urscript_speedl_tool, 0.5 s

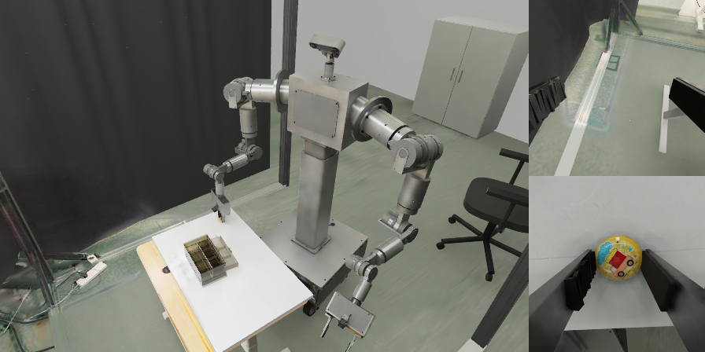R -252 1360 1547, -2 100 -1, -51 0 86, 42. L 268 1265 727, -49 68 -55, -76 -1 66, 96. Base. Camera 1375, 0 56 83, 100 0 0

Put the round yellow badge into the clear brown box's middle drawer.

speedl(in_tool([0.000, 0.000, 0.000, 0.00, 0.00, 0.00]), a=5) # right
rq_move(160) # right
speedl(in_tool([0.000, 0.000, 0.000, 0.00, 0.00, 0.00]), a=5) # left
rq_move(0) # left
set_base([0.000, 0.000, 0.000])
